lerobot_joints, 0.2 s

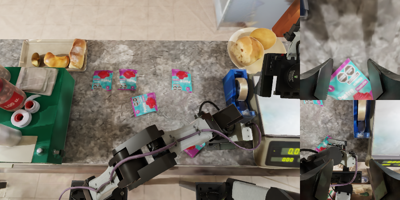R joints -12 86 112 -87 -6 -9, 280 -277 325, 49 1 -87, -2 -100 -2, 65. L joints -61 125 87 -25 15 26, 205 -210 18, -2 -52 -85, -100 2 1, 63. Camera 60 40 800, 36 1 -93, 1 -100 -1
{"right_j1.pos": -12.1, "right_j2.pos": 86.3, "right_j3.pos": 111.5, "right_j4.pos": -86.9, "right_j5.pos": -6.3, "right_j6.pos": -8.9, "right_grip.pos": 75, "left_j1.pos": -61.2, "left_j2.pos": 125.1, "left_j3.pos": 87.3, "left_j4.pos": -24.8, "left_j5.pos": 15.4, "left_j6.pos": 25.9, "left_grip.pos": 73}

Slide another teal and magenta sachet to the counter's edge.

{"right_j1.pos": -12.1, "right_j2.pos": 86.3, "right_j3.pos": 111.5, "right_j4.pos": -86.9, "right_j5.pos": -6.3, "right_j6.pos": -8.9, "right_grip.pos": 75, "left_j1.pos": -59.9, "left_j2.pos": 121.6, "left_j3.pos": 81.8, "left_j4.pos": -22.2, "left_j5.pos": 16.2, "left_j6.pos": 27.4, "left_grip.pos": 74}
